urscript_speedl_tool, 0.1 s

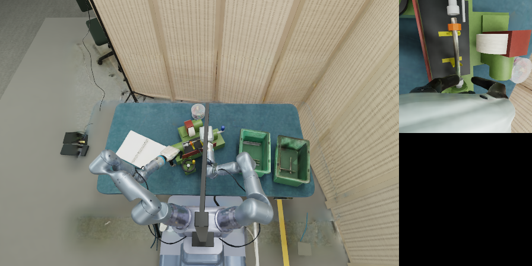R 0 1240 665, -12 94 32, -32 -34 88, 20, tips -1 105 104, -20 125 131, -26 79 87, -42 75 79, -59 69 78. L -152 1239 489, 34 92 -18, 58 -5 82, 44, tips 4 86 123, 21 126 146, 30 69 105, 44 68 91, 58 62 77. Camera 1407, -2 88 48, 100 2 0

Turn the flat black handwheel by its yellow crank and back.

speedl(in_tool([-0.106, 0.011, -0.024, 0.01, -0.03, 0.22]), a=5) # right
rq_move(230) # right
set_thumb([0.006, 0.008, -0.021]) # right
set_index([0.003, -0.024, -0.007]) # right
set_middle([0.000, 0.000, 0.000]) # right
set_ring([0.000, 0.000, 0.000]) # right
set_little([0.000, 0.000, 0.000]) # right
speedl(in_tool([-0.033, 0.061, 0.031, 0.17, 0.28, 0.58]), a=5) # left
rq_move(128) # left
set_thumb([0.000, 0.000, 0.000]) # left
set_index([0.000, 0.000, 0.000]) # left
set_middle([0.000, 0.000, 0.000]) # left
set_ring([0.000, 0.000, 0.000]) # left
set_little([0.000, 0.000, 0.000]) # left
